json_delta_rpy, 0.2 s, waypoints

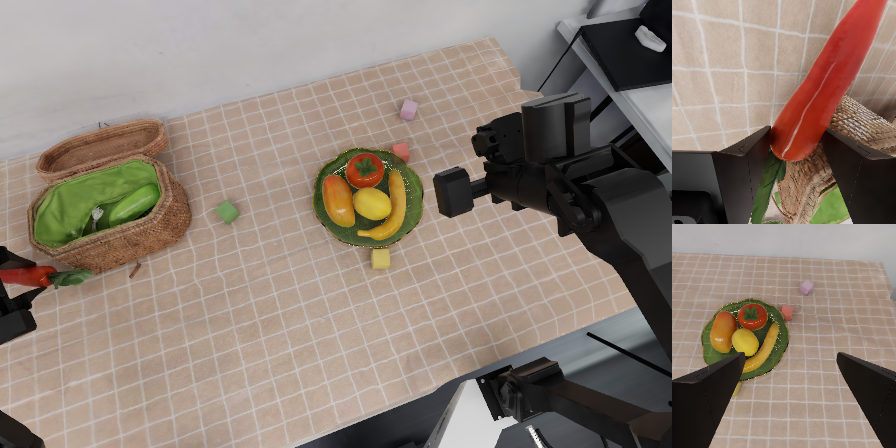R 353 -299 254, 65 0 -76, 2 -100 1, 85. L 482 471 96, 35 -23 -91, 94 11 33, 41. Camera 146 2 756, 36 -13 -93, -33 -94 0

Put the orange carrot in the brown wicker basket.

{"right": {"position": {"x": 0.1, "y": 0.0, "z": 0.2}, "rotation": {"roll": 0.0, "pitch": -0.1, "yaw": 0.0}, "grip": 1.00}, "left": {"position": {"x": 1.7, "y": -4.0, "z": 45.8}, "rotation": {"roll": -0.5, "pitch": -3.9, "yaw": 5.2}, "grip": 0.00}}
